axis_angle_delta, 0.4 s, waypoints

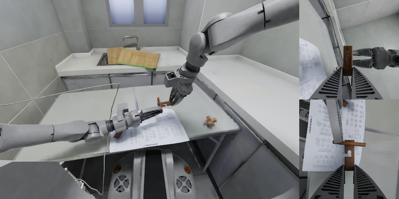R 296 -103 148, 28 16 -95, 91 26 31, 26. L 246 -25 129, 38 -92 5, -31 -7 95, 26. Base. Camera -237 25 554, 81 0 -59, 1 -100 1

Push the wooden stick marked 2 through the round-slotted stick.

right position: -0.2 0.7 0.0; rotation: -0.36 0.91 0.20 0.1; gripper: 0.0
left position: -0.1 -0.1 -0.1; rotation: -0.32 -0.10 0.94 2.7; gripper: 0.0
base: 0.0 0.0 0.0
